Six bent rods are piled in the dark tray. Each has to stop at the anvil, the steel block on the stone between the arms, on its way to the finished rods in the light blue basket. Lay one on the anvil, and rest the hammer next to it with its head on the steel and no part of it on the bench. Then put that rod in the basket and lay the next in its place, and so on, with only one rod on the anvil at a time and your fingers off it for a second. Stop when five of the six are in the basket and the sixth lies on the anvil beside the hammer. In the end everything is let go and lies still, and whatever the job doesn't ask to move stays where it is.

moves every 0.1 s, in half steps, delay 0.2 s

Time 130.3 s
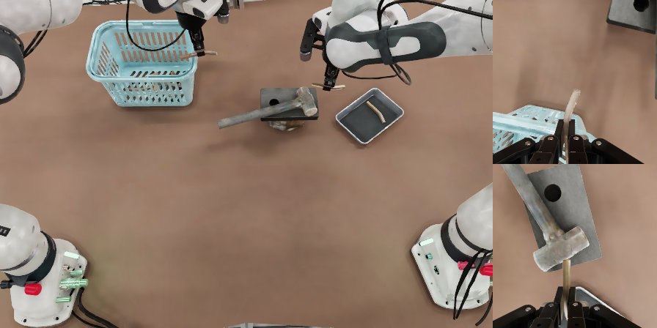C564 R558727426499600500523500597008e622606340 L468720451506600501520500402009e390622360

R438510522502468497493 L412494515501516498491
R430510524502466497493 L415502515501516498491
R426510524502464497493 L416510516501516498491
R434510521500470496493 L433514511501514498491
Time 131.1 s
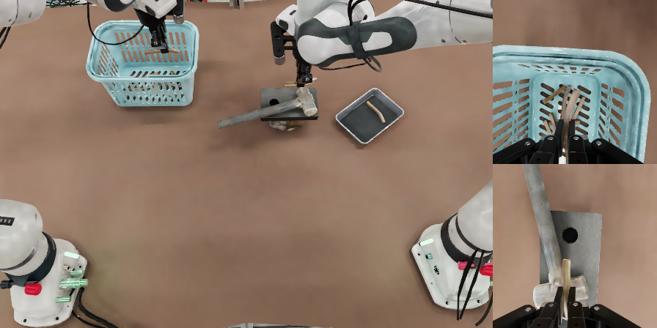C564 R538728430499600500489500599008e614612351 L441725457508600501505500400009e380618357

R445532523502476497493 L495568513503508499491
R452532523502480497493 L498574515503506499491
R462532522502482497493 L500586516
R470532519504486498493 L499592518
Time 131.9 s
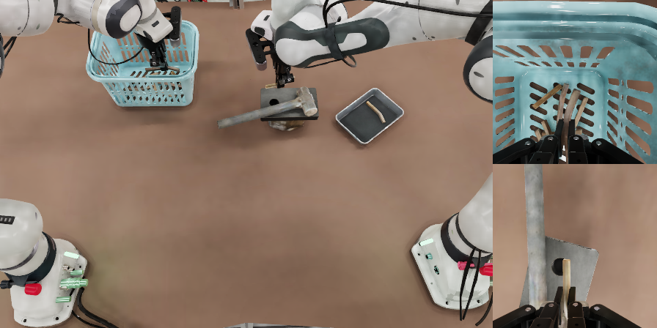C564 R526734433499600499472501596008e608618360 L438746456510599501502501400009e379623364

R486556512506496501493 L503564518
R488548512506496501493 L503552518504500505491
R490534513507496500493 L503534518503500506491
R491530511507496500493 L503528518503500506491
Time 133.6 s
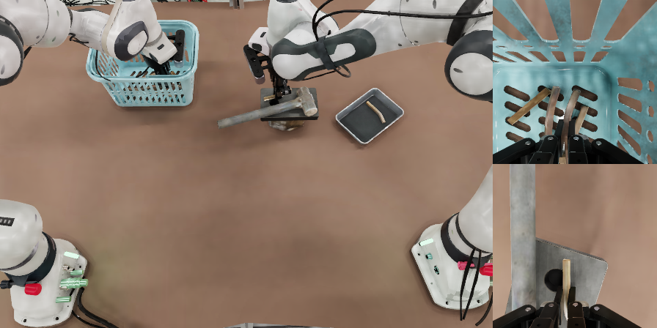C564 R525747433500600497470502595008e605623365 L438763455510600500500500400009e381631371

R499510502 L503506511
R501506498 L500504507
hold
hold
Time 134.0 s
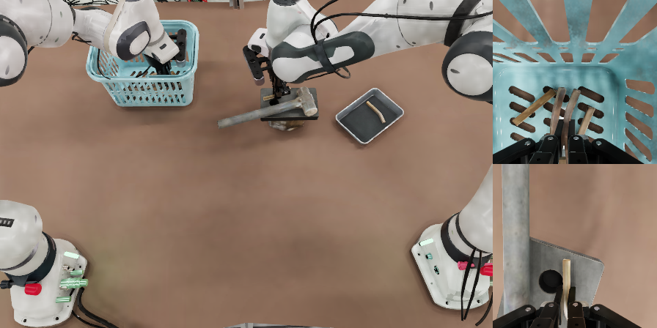C564 R525748434500600500469501595008e604624365 L439764457508600501501500400009e382632372

hold
L499496497
L499498497
L499498497
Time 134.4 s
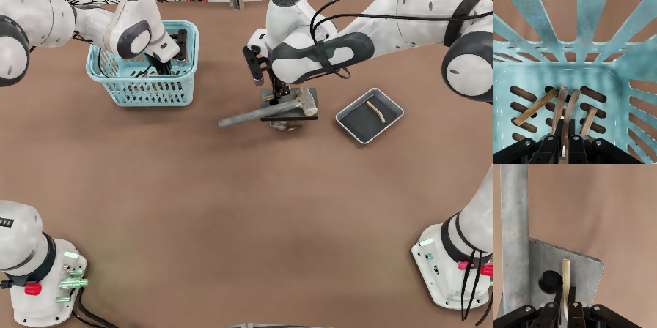C564 R525748434501600500470500595008e604624365 L438764457507600500501500400009e382633372

L499498497
L499498497
L499498497
L499498497
L499498497
L499498497
L499498497
L499498497
L499498497
L499498497
R501500498500500500520 L499498497500500500514
R501500498500500500520 L499498497500500500512
R501500498500500500520 L499498497500500500512
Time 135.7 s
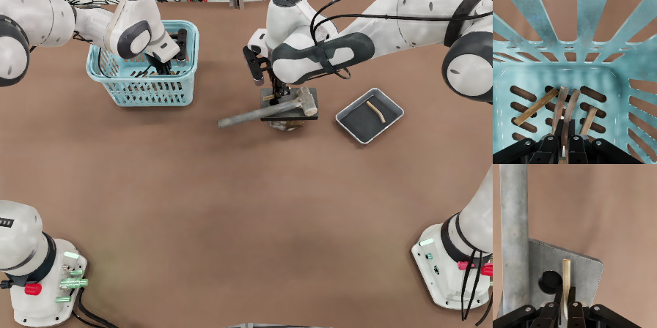C564 R525748434500600500470500595009e604624365 L438764457507600500501500400009e382632372

R503502495499500497510 L500498496
R503500495 L500500496
R502500497
R502500497
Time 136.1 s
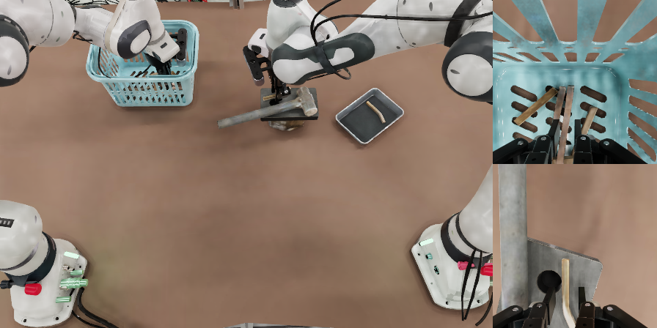C564 R525748434500600501470499595028e604624365 L438764457507600500501500400021e382632372

R502500497
R502500497
R502500497
R502500497
R502500497
R503462495 L502452501
R503424495 L502404501
R509416496498502499500 L500380500500500500507
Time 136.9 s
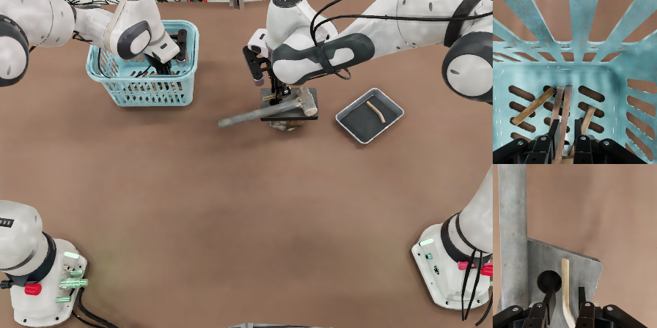C564 R525748434500600501470499595028e604623365 L438764457507600500501500400021e382631371

R513414498499506502500 L498372499500500500507
R514428496497508501500 L497382498499500497506
R515450495496508502500 L498422496
R528462496496512502500 L499430495496498495500
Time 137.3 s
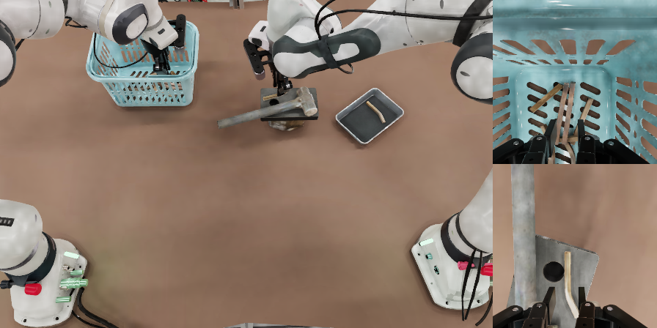C564 R526740434501600502471498596028e606620362 L439748458506600502501502400028e381625366

R542466495495516501500 L500430496496498495500
R553464497495520501500 L502420497496498495500
R544466496496516502500 L504432500496500495500
R557466494496522502500 L512438500496500495500
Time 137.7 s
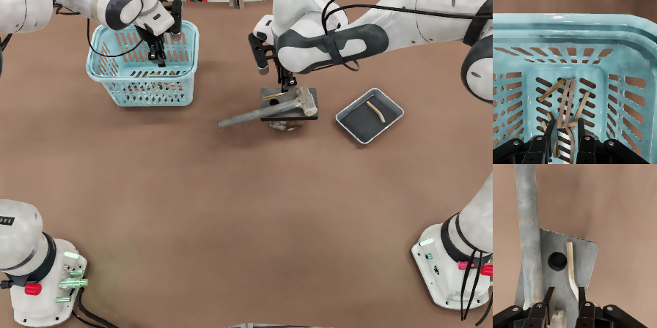C564 R530736434501600502476499597028e609618359 L438735457505600502503502400028e380620360

R571470493498528503500 L519448500496498495500
R571472493498528503500 L521458501497498494500
R579476496500534504500 L541462497497496494500
R584478496500538504500 L563464491496494495500
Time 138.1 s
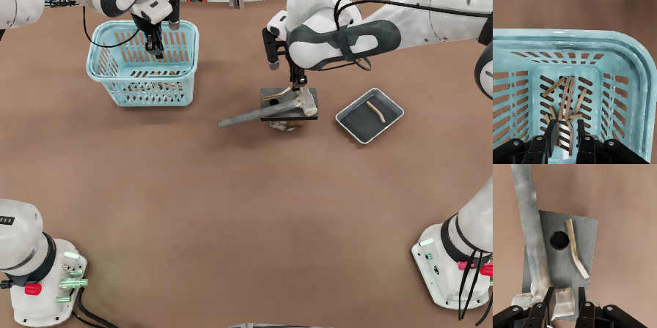C564 R541734433503600500489500599028e613614355 L439725456505600502503502400028e380617356

R567480497501532505500 L563470491496494495500
R559482498501528505500 L580480487496494495500
R554484499503528506500 L587488486498492496500
R554486499503530506500 L596494487498490496500
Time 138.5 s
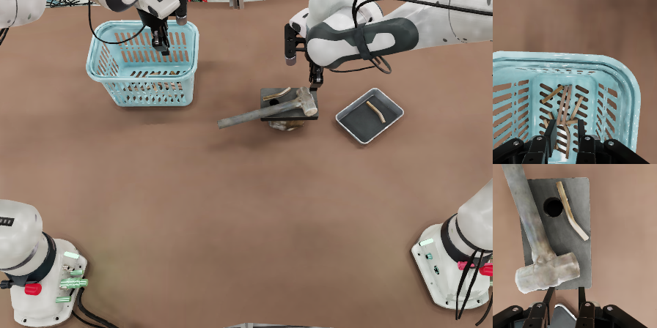C564 R552734433503600499504501600028e617611351 L445721454505600502505502400028e382617355

R538486502501524505500 L577498495498492496500
R540488503501524505500 L578504497497492498500
R542490504501526505500 L582508499497492498500
R548492505503528506500 L593510499497490498500
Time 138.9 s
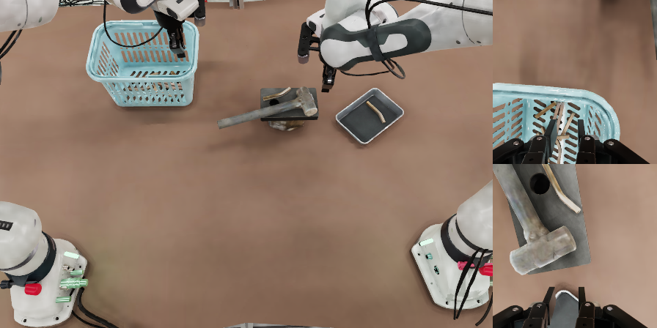C564 R561735432503600499518500598028e620609348 L457718450506600502509502400028e385617355

R536490505503522506500 L579512505498492499500
R538492506504522505500 L581514504498492499500
R539494505504526505500 L584514503498492499500
R545498506502528504500 L594514502498492499500
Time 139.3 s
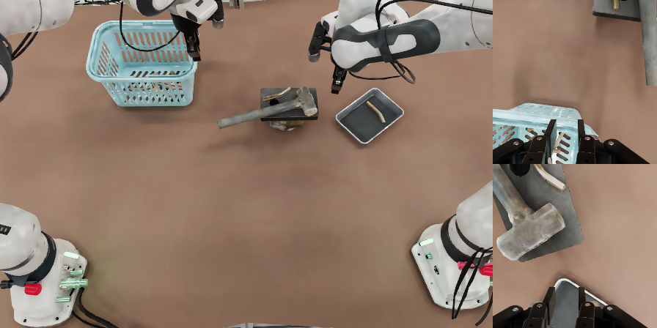C564 R569736432503600499530500595028e622608346 L468718446506600502512501401028e389619356

R535494507501522505500 L578514506498494499500
R537498508503524506500 L581518504498492499500
R539500509503526506500 L584520503498490499500
R546504509504528505500 L594522502498490499500
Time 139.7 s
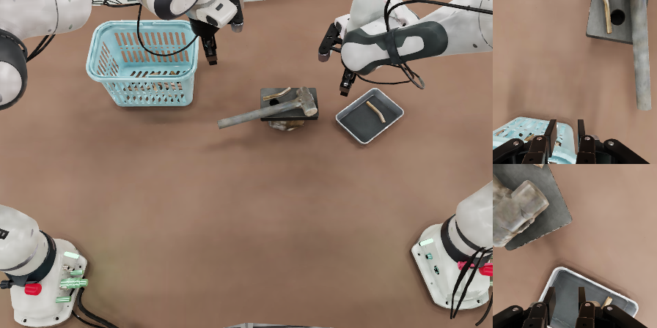C564 R576738431503600498542500591028e623607345 L479719443506600502516501401028e394622358

R534500509504522505500 L578520506498492499500
R536500510504524505500 L580524506499492502500
R541502510504526505500 L584526508499492502500
R549506511502528504500 L595528505500490500500
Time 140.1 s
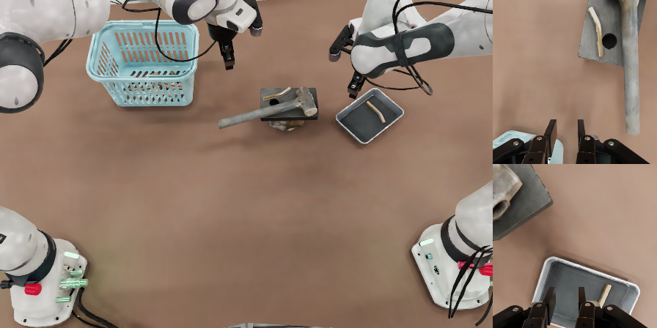C564 R584742431503600499554500584028e625607344 L492720440506600502520501402028e400627360

R540502512502522504500 L579526507500492500500
R541502513504522505500 L580526506500492500500
R546504513504526505500 L585526506500492500500
R551508512504528505500 L590526505500492500500
